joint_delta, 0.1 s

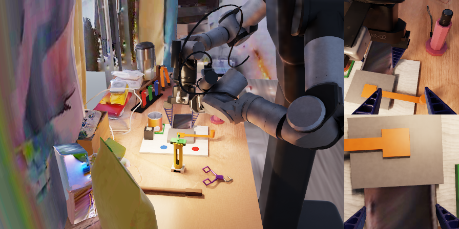R joints -41 -32 45 -91 -54 74 -130, 350 -59 25, 2 37 -93, 100 -4 1, 78. L joints -11 55 -31 -125 77 45 134, 268 35 152, 15 -81 -57, -98 -18 -1, 51. Camera 296 1116 759, 7 -86 -51, -100 -7 0

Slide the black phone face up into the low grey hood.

R500500500501500500500460 L500500500500500500500499
